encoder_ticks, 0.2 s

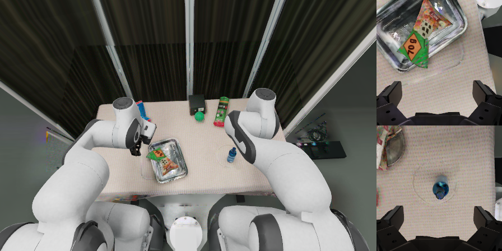R joints -2 -28 -1 -151 0 124 45, 384 -269 270, 2 1 -100, -100 5 -2, 85. L joints -6 -34 0 -158 -2 124 55, 340 214 247, -1 -2 -100, -97 24 0, 85. Camera -102 -14 1135, 54 1 -84, 2 -100 0
2021,1727,2038,332,2051,3456,2557,85,1984,1660,2046,246,2029,3459,2671,85

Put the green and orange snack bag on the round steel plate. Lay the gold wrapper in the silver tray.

1999,1855,2026,388,2042,3515,2578,85,1938,1746,2064,234,2003,3542,2763,85
